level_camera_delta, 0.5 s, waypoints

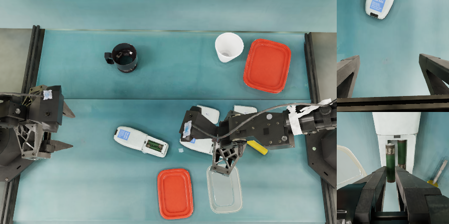R 149 786 132, 4 100 -2, 33 1 94, 9. L -230 678 159, 46 89 1, 2 0 -100, 66. Camera 835, 0 96 29, 100 0 0

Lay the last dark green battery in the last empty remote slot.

R507510500500500497491 L500500500500500500501
